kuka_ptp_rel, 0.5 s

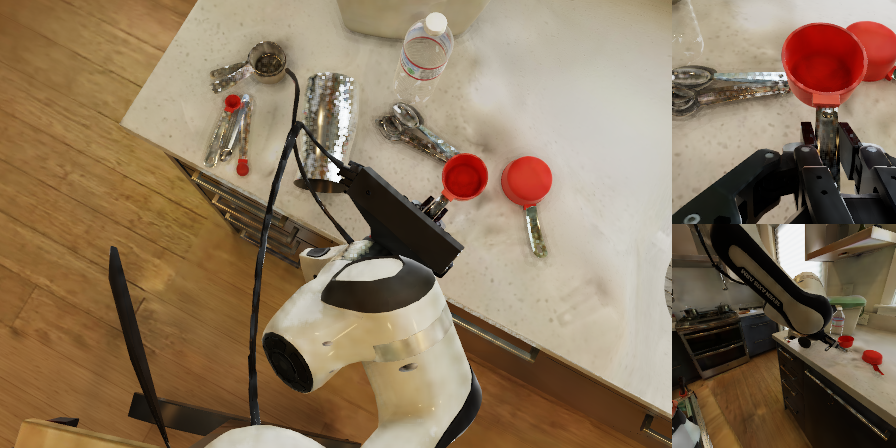R joints -42 10 14 -121 -146 177 -36, 588 -269 80, 68 -38 -63, -48 -88 1, 17. Camera 384 -175 884, 19 4 -98, 23 -97 1

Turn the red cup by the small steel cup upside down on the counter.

PTP_REL {A1 -0.30, A2 -0.07, A3 0.32, A4 -0.14, A5 0.41, A6 -0.02, A7 -0.38}
GRIP(0.0)
